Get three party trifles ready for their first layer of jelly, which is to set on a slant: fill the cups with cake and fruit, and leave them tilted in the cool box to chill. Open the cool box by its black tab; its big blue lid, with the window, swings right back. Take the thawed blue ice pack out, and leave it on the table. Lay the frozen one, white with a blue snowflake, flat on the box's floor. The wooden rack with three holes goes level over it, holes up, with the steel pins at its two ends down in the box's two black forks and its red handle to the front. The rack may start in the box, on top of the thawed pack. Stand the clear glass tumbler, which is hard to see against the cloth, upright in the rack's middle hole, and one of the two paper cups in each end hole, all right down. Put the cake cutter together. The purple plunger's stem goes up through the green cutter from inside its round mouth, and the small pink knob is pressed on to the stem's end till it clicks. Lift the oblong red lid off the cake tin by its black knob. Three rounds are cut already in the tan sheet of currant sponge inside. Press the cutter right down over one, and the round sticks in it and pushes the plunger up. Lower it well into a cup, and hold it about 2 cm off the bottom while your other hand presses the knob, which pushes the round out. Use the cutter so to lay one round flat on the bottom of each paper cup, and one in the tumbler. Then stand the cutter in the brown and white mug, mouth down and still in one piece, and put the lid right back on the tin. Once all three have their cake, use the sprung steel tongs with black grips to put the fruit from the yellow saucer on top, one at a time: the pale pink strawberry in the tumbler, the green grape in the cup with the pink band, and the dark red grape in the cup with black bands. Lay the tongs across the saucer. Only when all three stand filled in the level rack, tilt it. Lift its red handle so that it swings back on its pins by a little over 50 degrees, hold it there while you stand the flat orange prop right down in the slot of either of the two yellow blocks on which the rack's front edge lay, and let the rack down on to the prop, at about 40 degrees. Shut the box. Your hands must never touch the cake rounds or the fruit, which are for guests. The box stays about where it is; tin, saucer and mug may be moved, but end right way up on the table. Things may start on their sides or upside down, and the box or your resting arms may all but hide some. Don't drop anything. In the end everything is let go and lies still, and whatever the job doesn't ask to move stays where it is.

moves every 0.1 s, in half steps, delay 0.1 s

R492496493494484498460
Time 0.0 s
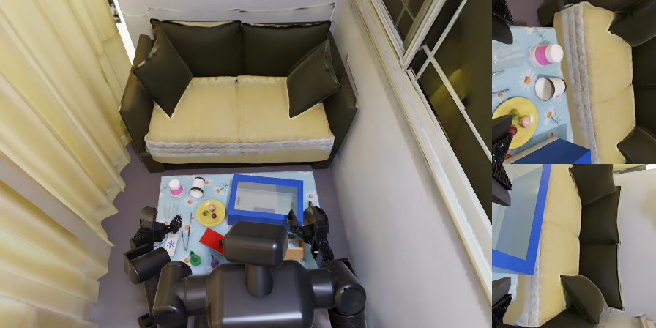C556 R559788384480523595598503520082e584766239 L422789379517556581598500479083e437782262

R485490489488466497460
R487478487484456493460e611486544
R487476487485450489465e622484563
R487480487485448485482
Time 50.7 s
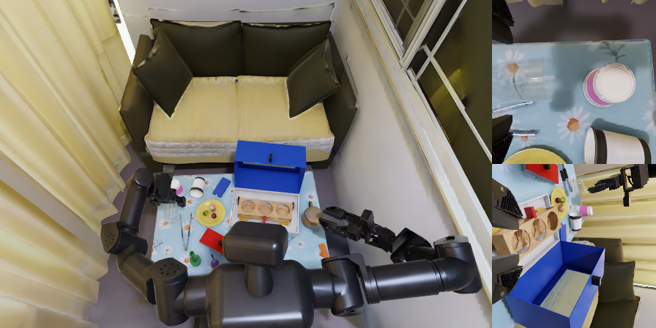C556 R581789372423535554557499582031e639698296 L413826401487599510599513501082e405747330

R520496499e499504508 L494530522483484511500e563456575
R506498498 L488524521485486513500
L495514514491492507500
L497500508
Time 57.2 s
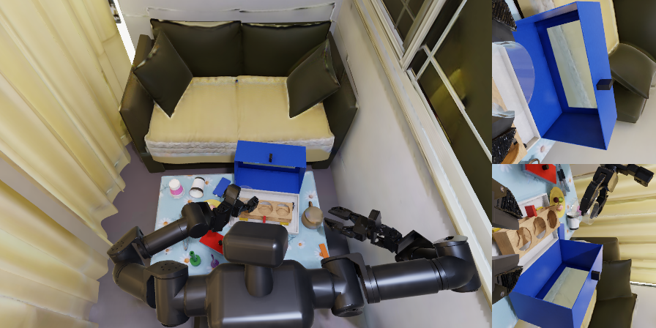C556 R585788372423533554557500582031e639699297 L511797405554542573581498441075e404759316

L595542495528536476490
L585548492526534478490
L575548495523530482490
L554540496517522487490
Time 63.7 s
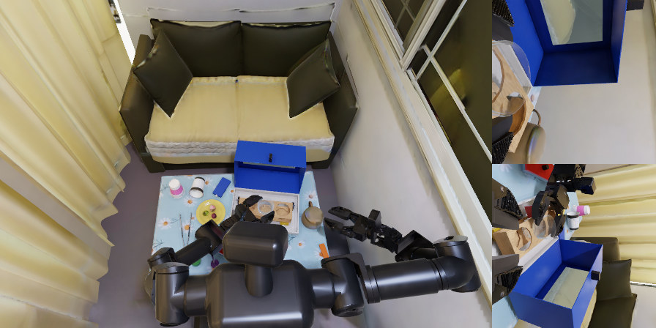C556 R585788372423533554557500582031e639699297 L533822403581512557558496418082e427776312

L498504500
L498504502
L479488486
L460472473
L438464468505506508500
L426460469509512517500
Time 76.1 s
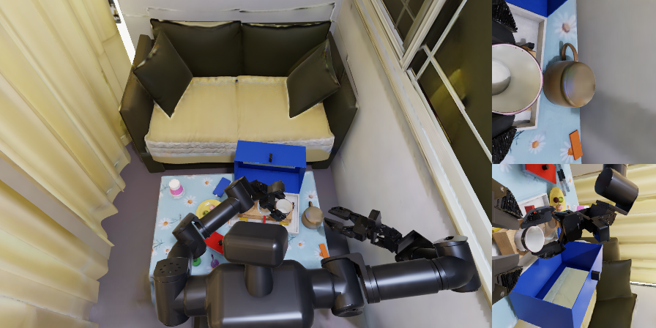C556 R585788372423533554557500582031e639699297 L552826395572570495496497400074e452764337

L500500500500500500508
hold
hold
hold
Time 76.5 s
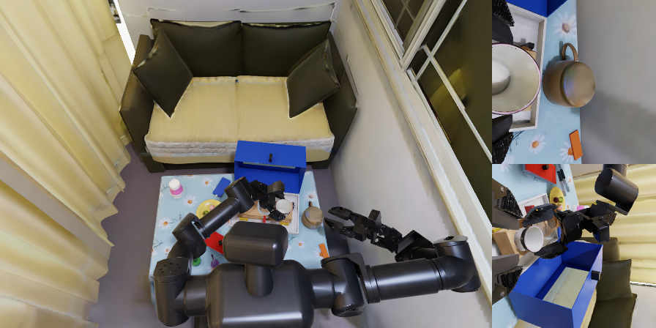C556 R585788372423533554557500582031e639699297 L552826395572570495496497400082e451764337

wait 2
L486476501
L472454502
L449434510504502504500
L433426513505504508500
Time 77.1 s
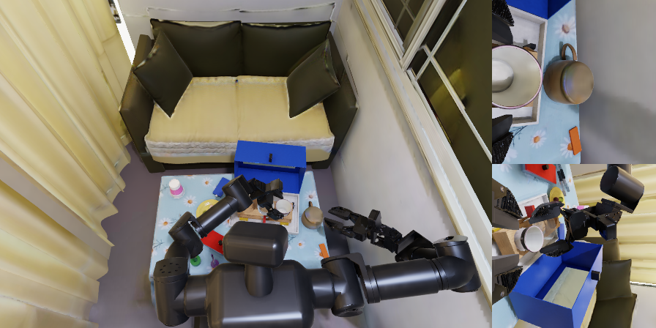C556 R585788372423533554557500582031e639699297 L547819395570571494495497400082e446762338

L404448523516510525500
L382476530525516538500
L372494531529520546500
L370496529529520548500
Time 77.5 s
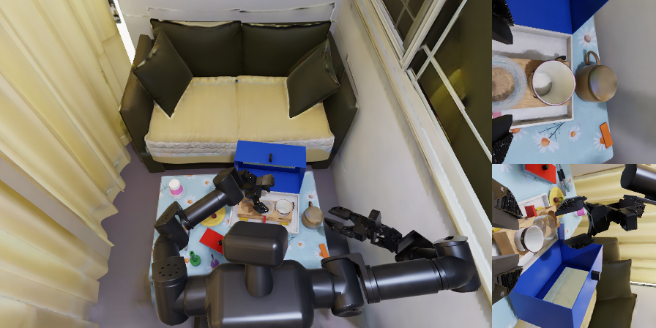C556 R585788372423533554557500582031e639699297 L525813400552585499484509402082e434754342

L372498529529520546500
L370500529529520546500
L368504529529520546500
L372504529529520546500
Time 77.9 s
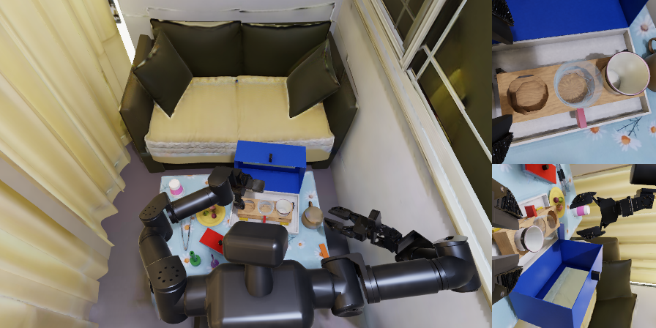C556 R585788372423533554557500582031e639699297 L499813406523596513465521408082e422744344

L372510527527520548500
L372514525527520548500
L372518525527518546500
L370520525527518546500
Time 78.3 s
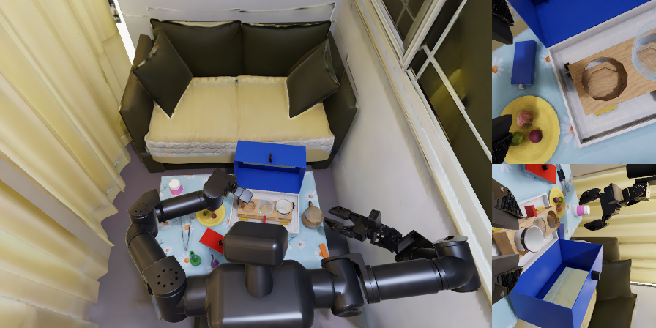C556 R585788372423533554557500582031e639699297 L476815411497596529449524418082e415738343

L372524523525520546500
L374528523525520546500e464504471
L374532523525518546500e468514470
L372538517525518546500
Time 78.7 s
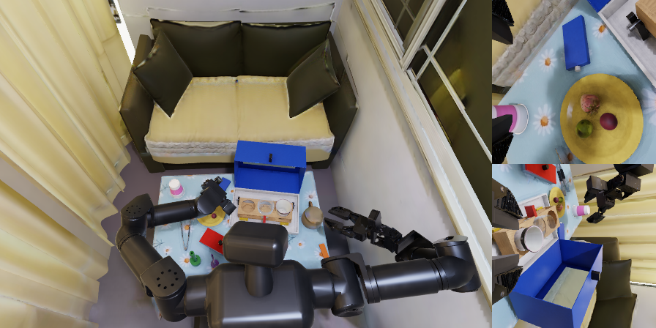C556 R585788372423533554557500582031e639699297 L451819418474583549431519430082e407736339

L379540516523518544500
L383540514521516542500
L401536513518512535500
L415532508514510529500
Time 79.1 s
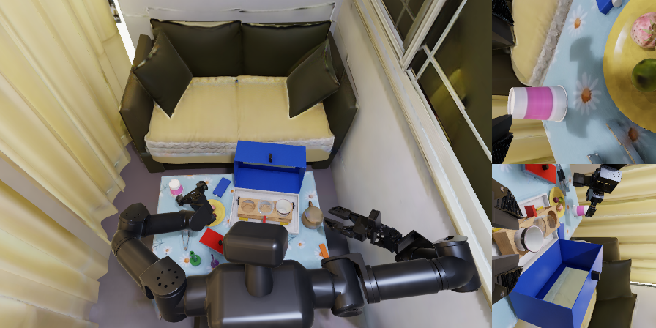C556 R585788372423533554557500582031e639699297 L427825423459562566419508442082e404739334

L441522506511508521500
L458518501507506515500
L480510501503502508500
L494506498
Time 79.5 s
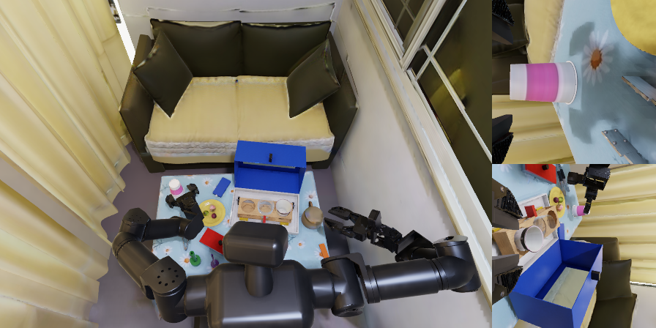C556 R585788372423533554557500582031e639699297 L415828425454551573415500447082e404742332

L502502498e498508494
L500502496e495506492
L496504496
hold
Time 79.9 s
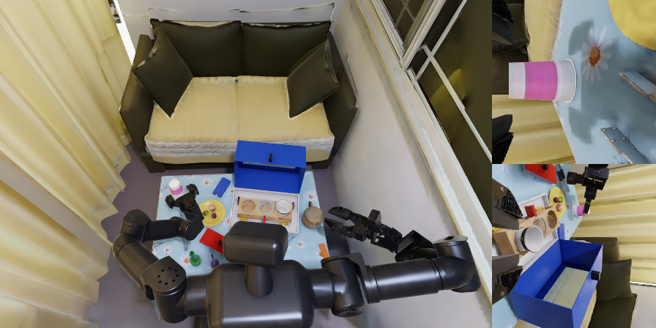C556 R585788372423533554557500582031e639699297 L416829425454551573415500447082e404744332

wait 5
L489510517
L479522537
L473528544
L473530544
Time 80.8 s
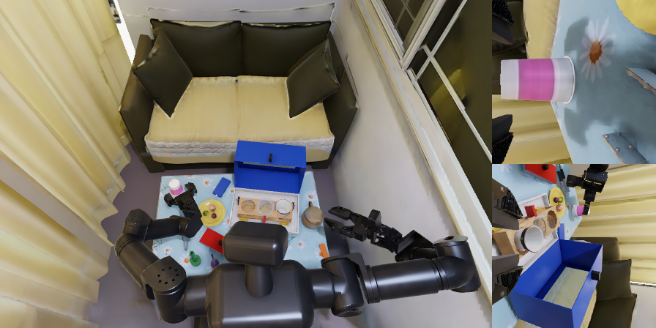C556 R585788372423533554557500582031e639699297 L413832429454551573415500447082e406745333

L478526535
L482520525
L493512512500500500494
L498504504500500500494
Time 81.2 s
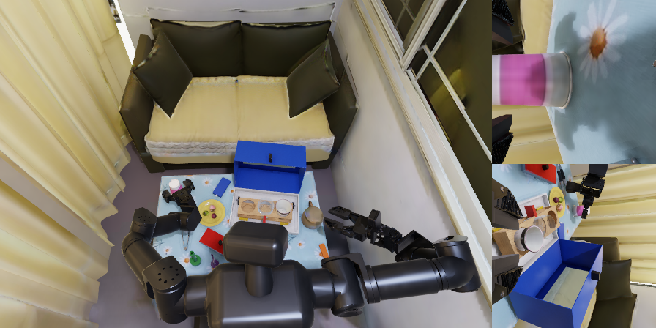C556 R585788372423533554557500582031e639699297 L409836436454551573415500447082e410748334

L502502500500500498494
L502500500500500498489
L502500498500500500489
L502502498500500500489
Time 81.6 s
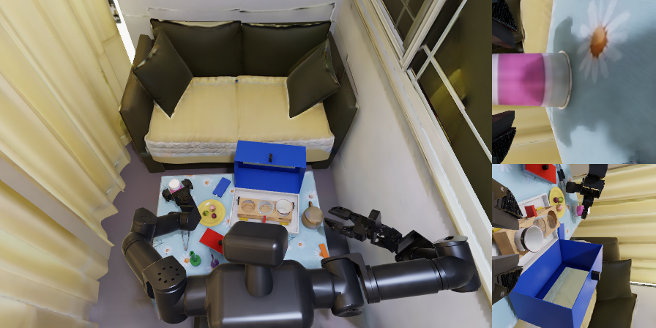C556 R585788372423533554557500582031e639699297 L408836436454551573415501447073e411748334

L502502500500500500489
L502502500498500500489
L502500500498500500489
L502498500500500500489
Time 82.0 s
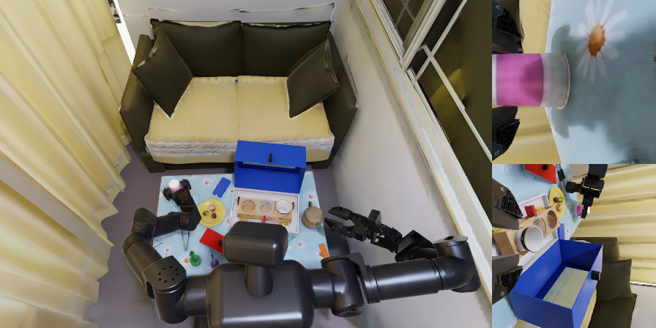C556 R585788372423533554557500582031e639699297 L408837436454551573415500447061e411748334

L502498500500500500489
L502498500500500500494
L502498500500500500494
L502498500500500500494
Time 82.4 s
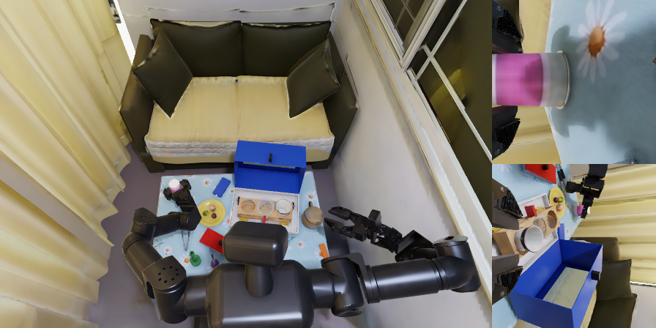C556 R585788372423533554557500582031e639699297 L409836436454551573415500447060e410747334

L502498502500500500504
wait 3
L500474500
L500448500
L500426502500498494500
L504420500499494488500
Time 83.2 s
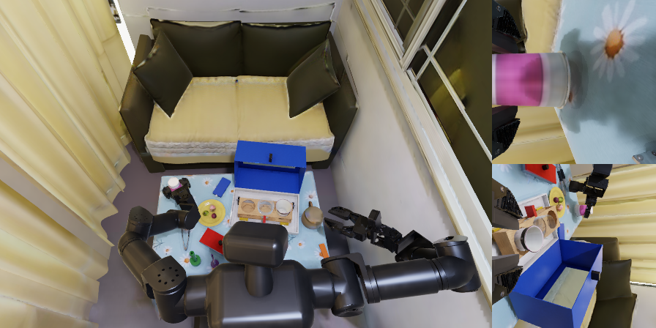C556 R585788372423533554557500582031e639699297 L409829435454552572416500446060e406743334

L508450495496484472500
L515480491493474457500
L517502485491470453500
L517502487491470451500
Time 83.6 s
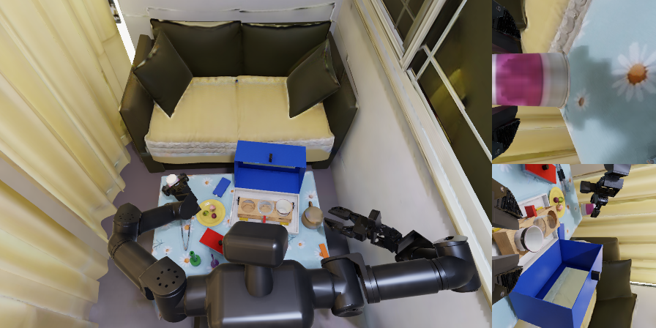C556 R585788372423533554557500582031e639699297 L411823433458567562428517433060e401737332

L515508483491470451500
L513508483491470451500
L515510483489470451500
L515510483489470453500
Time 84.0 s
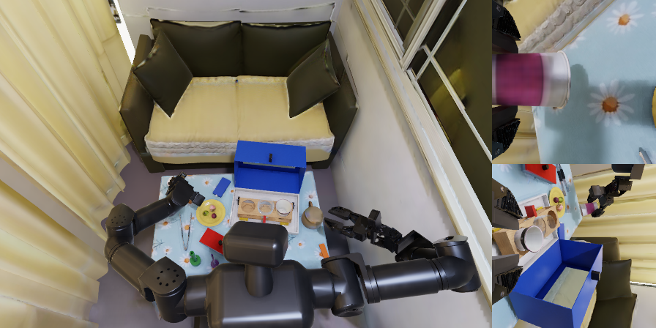C556 R585788372423533554557500582031e639699297 L414825430471581550449531420060e399737330

L513510485491470453500e491514481
L513514483491470453500e491516479
L511516483489468451500
L511514485489470451500
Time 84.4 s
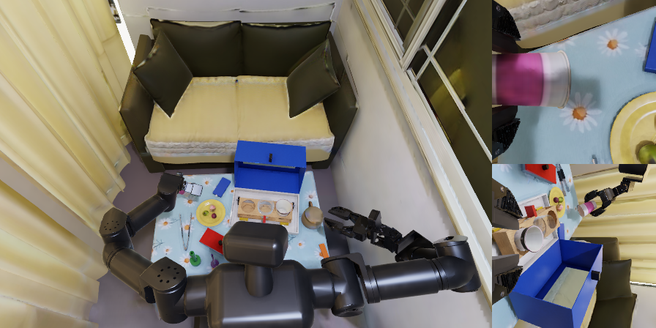C556 R585788372423533554557500582031e639699297 L418827426491591540479537409060e397738327

L509514485489470453500
L509518483489468453500
L511520483489468453500
L509520483489468453500
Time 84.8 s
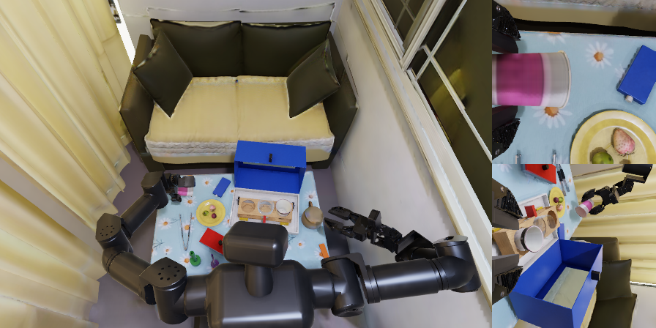C556 R585788372423533554557500582031e639699297 L421830423515593533511531406060e396740325

L509522483489468453500
L507522482489470453500
L509526483489470453500
L511528483489470453500e513540483
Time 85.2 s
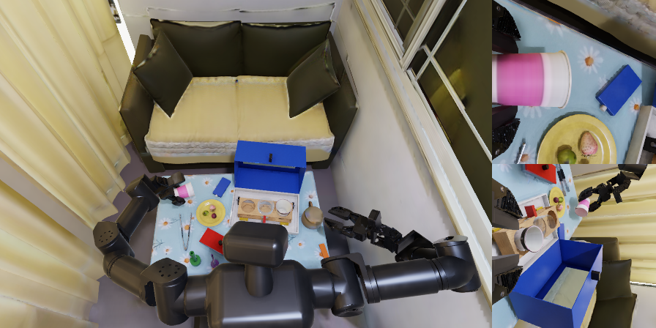C556 R585788372423533554557500582031e639699297 L424834420542585533543513411060e397745322

L507546484492478467500e525544492
L505560490495486482500
L505556492497494492500
L502544496
